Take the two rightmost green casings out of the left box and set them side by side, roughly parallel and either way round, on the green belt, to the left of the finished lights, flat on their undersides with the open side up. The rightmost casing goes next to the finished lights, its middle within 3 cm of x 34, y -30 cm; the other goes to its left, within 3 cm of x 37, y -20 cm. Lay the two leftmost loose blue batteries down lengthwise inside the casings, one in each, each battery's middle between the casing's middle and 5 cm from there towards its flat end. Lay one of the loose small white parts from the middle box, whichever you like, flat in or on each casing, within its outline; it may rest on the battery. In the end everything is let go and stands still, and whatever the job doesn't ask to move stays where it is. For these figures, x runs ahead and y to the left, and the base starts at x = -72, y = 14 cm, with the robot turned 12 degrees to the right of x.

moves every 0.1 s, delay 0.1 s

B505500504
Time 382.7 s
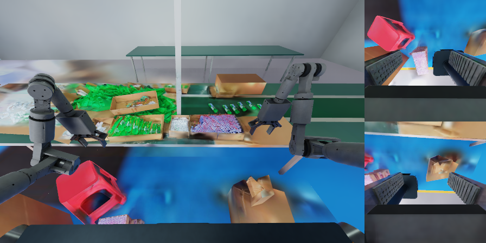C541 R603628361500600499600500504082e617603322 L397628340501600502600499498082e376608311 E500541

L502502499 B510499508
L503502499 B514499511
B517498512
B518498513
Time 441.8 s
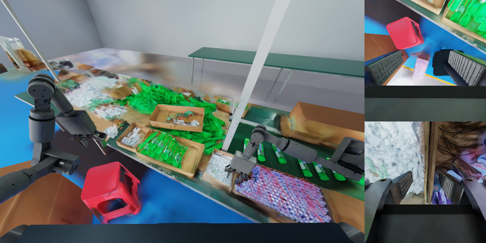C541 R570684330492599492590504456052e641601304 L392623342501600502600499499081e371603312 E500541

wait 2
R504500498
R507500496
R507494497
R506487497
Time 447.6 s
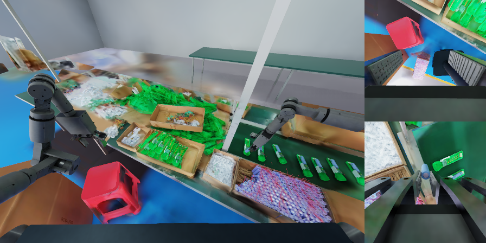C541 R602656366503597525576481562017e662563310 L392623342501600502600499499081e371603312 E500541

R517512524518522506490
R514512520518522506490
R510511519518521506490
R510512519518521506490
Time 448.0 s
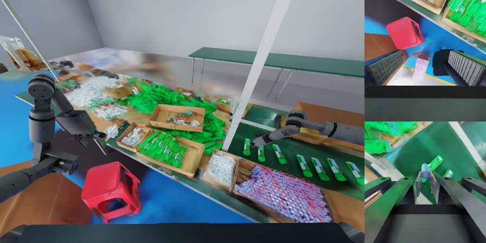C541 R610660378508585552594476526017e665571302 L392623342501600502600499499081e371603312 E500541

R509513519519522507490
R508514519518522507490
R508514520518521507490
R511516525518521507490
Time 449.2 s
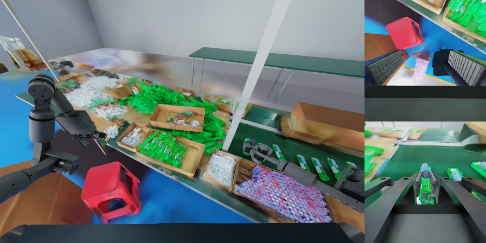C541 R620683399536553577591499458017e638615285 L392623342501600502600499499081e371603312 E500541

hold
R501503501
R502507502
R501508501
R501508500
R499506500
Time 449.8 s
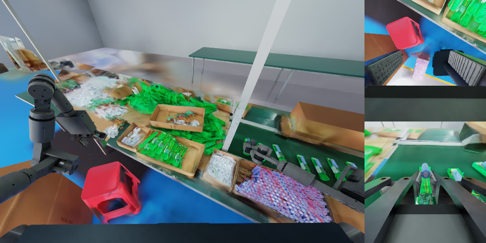C541 R621685400536553577591499458017e638616285 L392623342501600502600499499081e371603312 E500541

R499505499
R500503500499501500514
R500501500499501500511
R499500500500500500509
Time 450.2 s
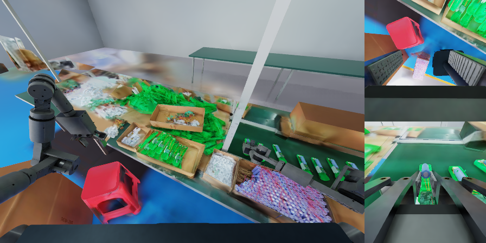C541 R620686400536553577591499458021e637616285 L392623342501600502600499499081e371603312 E500541

hold
hold
hold
R499481498499500501500
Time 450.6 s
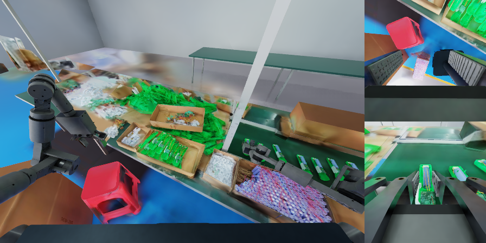C541 R620686400536553577591499458026e637616286 L392623342501600502600499499081e371603312 E500541

R498463496498501501500
R490462480492504507500
R480468462485508513500
R473473454482509516496
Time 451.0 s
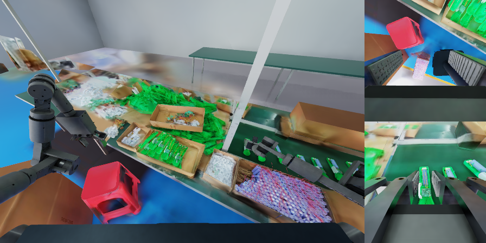C541 R617675391536564568588501452026e642612288 L392623342501600502600499499081e371603312 E500541

R472480452481510517500
R468484453482509516495
R467488451482509514500
R462492454484509513500
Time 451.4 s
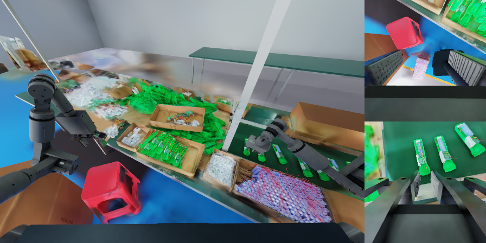C541 R605667369526588539579504438021e641609294 L392623342501600502600499499081e371603312 E500541

R459496455485508513500
R451499465487507512500
R444500475488506511500
R438501491490505509500
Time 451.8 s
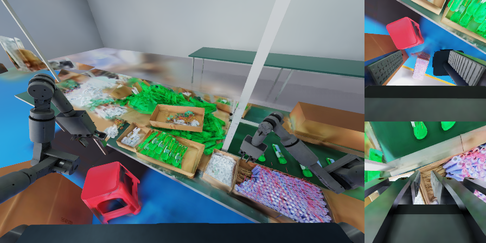C541 R586666351513598516570503429021e629612299 L392623342501600502600499499081e371603312 E500541

R437502505492504507500
R436504512493503506500
R438506516494503505500
R459529510496502504500
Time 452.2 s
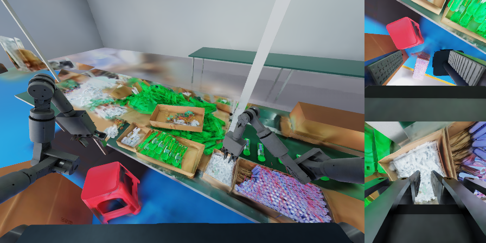C541 R560667353503600503564501424021e610614306 L392623342501600502600499499081e370603312 E500541

R478550505
R494533498e489510488
R500508497e493504495
hold
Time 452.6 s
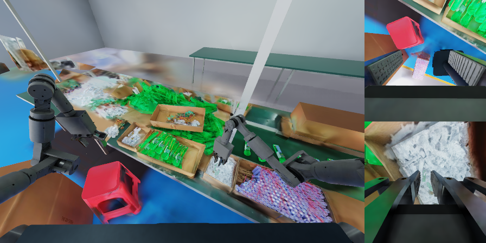C541 R552681354501600500564500423021e601617305 L392623342502600502600499499081e371603312 E500541

hold
hold
R498506501499503500500
R497511502499506500500
R498511500499504500500
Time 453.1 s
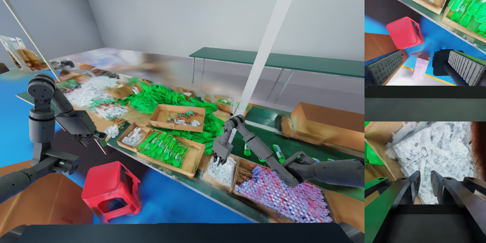C541 R551682355500600500562500421021e600617304 L392623342502600502600499499081e371603312 E500541

R499509499
R500506500
R500505499
R500503499500500500488
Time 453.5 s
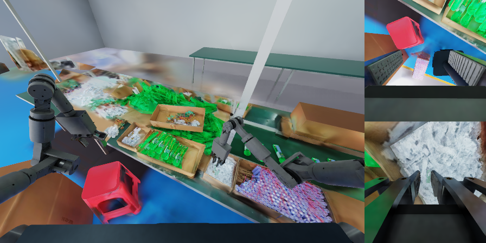C541 R550685356500600500560500420021e598617304 L392623342502600502600499499081e371603312 E500541

R500501500500500500488
R500501500500500500484
R499503497500500500495
hold
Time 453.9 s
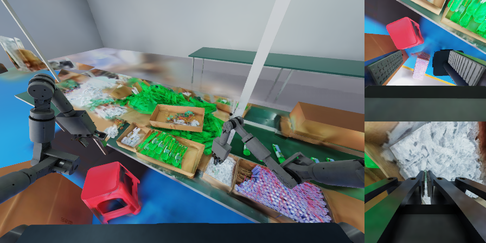C541 R550685356500600500559500420004e598617304 L392623342502600502600499499081e371603312 E500541

hold
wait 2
R501495500
R500490500
R500484500
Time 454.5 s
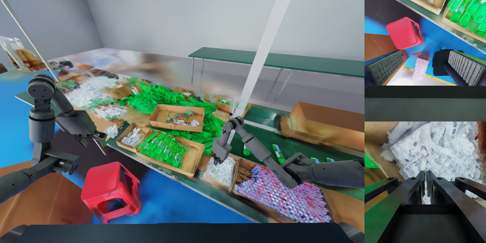C541 R550684355500600500559500420004e598617304 L392623342502600502600499499081e371603312 E500541

R500479501
R499487502
R499497501
hold
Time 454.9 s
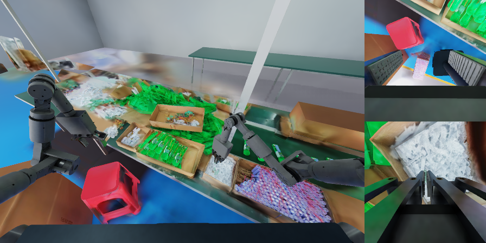C541 R550678355500600501560500420004e598616306 L392623342502600502600499499081e371603312 E500541

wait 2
R501480500
R502461500
R522468492501494500497
R545480481500488500497
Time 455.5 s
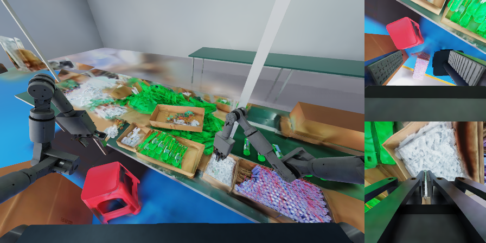C541 R551669354500600500562500421004e601614307 L392623341502600502600499499081e371603312 E500541

R558492478500487500497
R561500478500487500497
R565503488500487499497
R567503500501487499497
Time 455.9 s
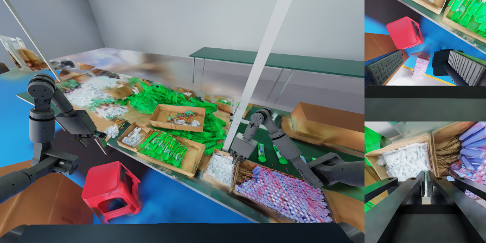C541 R575665346499600500577501436004e622614302 L392623342502600502600498499081e371603312 E500541

R563502517501489499497e543485490
R559503528500491499497e531482498
R555503534500493499497
R554503537500493499497
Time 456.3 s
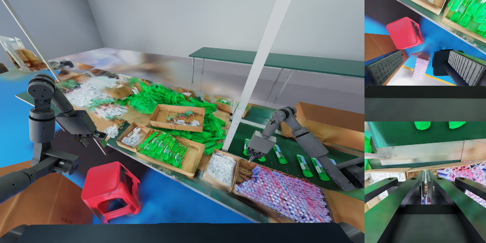C541 R601666354500600501587501450004e640607299 L392623342502600502600498499081e371603312 E500541

R554505537499495500497
R554506535500497500497
R555510532
R554512531e501487514
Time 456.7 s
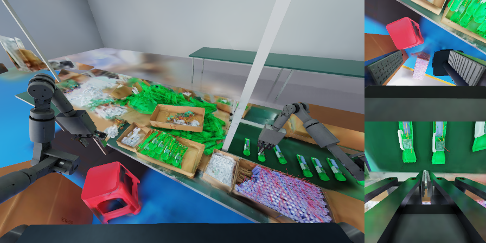C541 R624669370500600500590500457004e647599302 L392623342502600502600498499081e371603312 E500541

R538531521e490500510
R519550511
R506532502
R500507499
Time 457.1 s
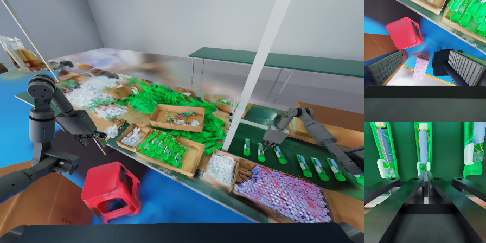C541 R638683378500600500590500456000e645598306 L392623342502600502600498499081e371603312 E500541

hold
hold
hold
hold
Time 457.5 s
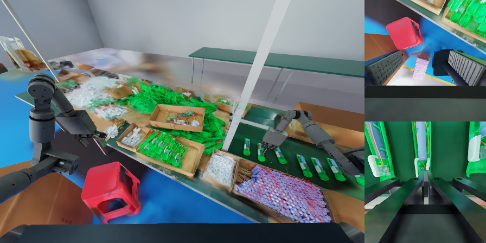C541 R638684378500600500590500456000e644598306 L392623342502600502600499499081e371603312 E500541

hold
R502500502500504500514
R504500504500508500508
R505500506500511500518
R506500507499513500512
R503499505500507500509
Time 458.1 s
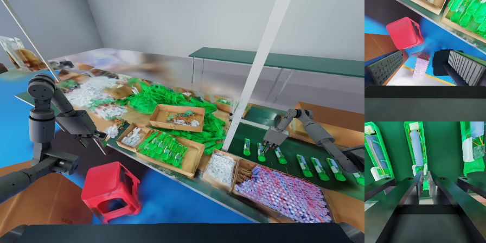C541 R641684380501600500584499445012e643598307 L392623342502600502600499499081e371603312 E500541

R499500502
hold
hold
hold
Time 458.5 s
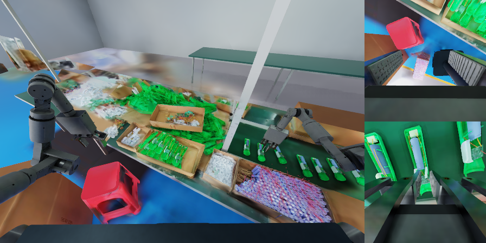C541 R641683382501600501582500442017e642597309 L392623342502600502600499499081e371603312 E500541

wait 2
R500502500
R501503500
R500502500
R500502500
hold
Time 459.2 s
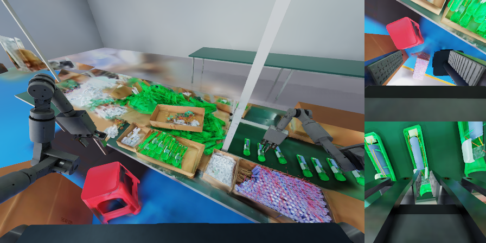C541 R641684382500600501581500442017e642597309 L392623342502600502600499499081e371603312 E500541

R500501500
R500502500
R500503500
R499503500
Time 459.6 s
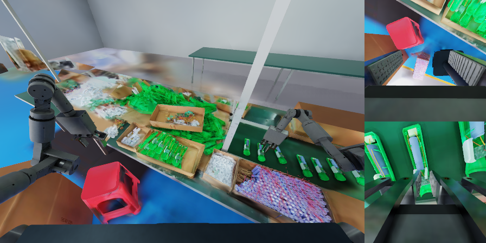C541 R641685382500600501581500441017e642598309 L392623342502600502600499499081e371603312 E500541

R499502500
R500502500
R500502500
R500502500
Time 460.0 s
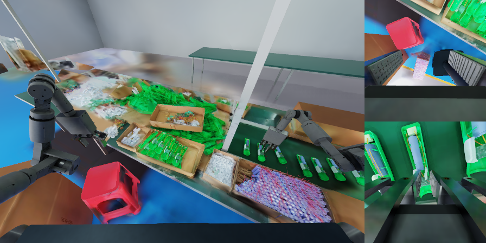C541 R641686382500600501581500441017e642598309 L392623342502600502600499499081e371603312 E500541

R500503500
R500502500
R500502499
R500502500
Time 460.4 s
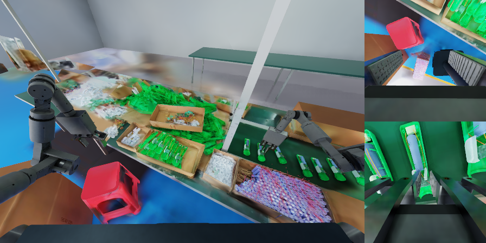C541 R641687382500600501581500441017e641598309 L392623342502600502600499499081e371603312 E500541

R499503500
R499503500
R500502500
R500502500
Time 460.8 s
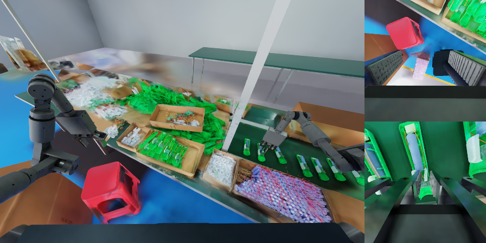C541 R641688382500600501581500441017e641598309 L392623342502600502600499499081e371603312 E500541

R500502500
hold
hold
hold
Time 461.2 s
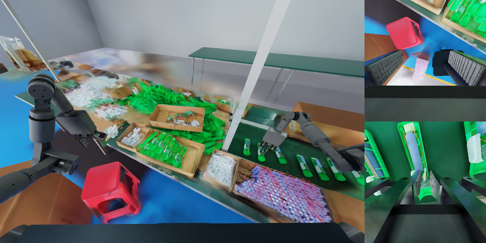C541 R641688382500600501581500441017e641599309 L392623342502600502600499499081e371603312 E500541

hold
R499500500500500500492
R500500500500500500492
R500500500500500500494
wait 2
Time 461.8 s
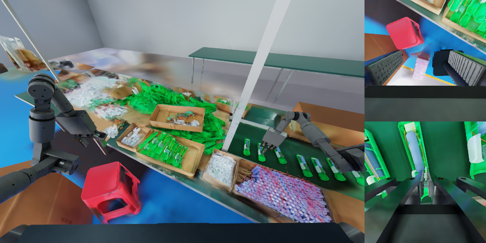C541 R641688382500600501581501441006e641599309 L392623342502600502600499499081e371603312 E500541

hold
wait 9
R500500500500500500493
R500500501500500500493
hold
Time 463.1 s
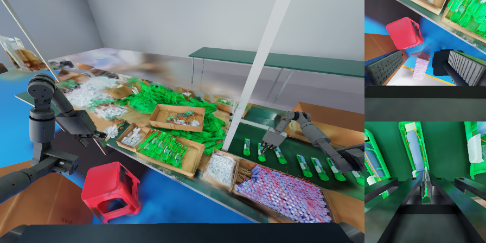C541 R641688382500600501581501441003e641599309 L392623342502600502600499499081e371603312 E500541

hold
hold
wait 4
R500491500
R500481499
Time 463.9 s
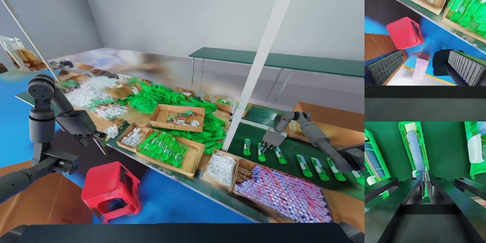C541 R641688382500600501581500441003e641599308 L392623342502600502600499499081e371603312 E500541

R500485498505498505498
R500491497510497510498
R503497490513496513498
R502499490517494516498
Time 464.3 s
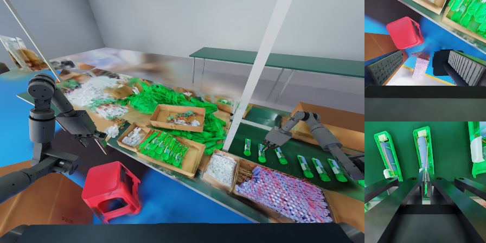C541 R639683381489599511583515446003e647601300 L392623342502600502600498499081e371603312 E500541

R504502486517494518498
R504502485517495518498
R502506490515496516498
R502511493513496514498
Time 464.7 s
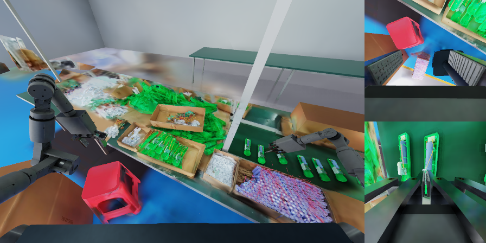C541 R640682377461586533579549463003e653608280 L392623342502600502600498498081e371603312 E500541

R501507496506499508498
R500503498
hold
hold
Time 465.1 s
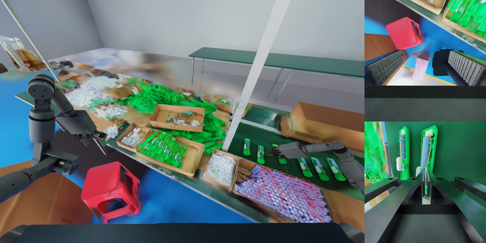C541 R640686375452579538574560469003e651611277 L392623342502600502600498499081e371603312 E500541

hold
hold
R497498496
R495497491
R495498490
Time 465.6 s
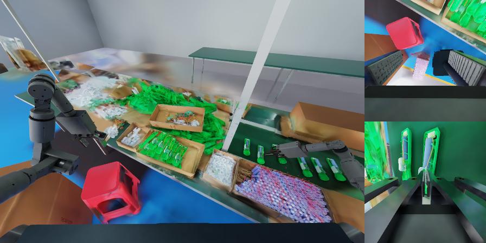C541 R639684375452579539574560470003e651611276 L392623342502600502600498499081e371603312 E500541

R495500490
R497501495
hold
hold
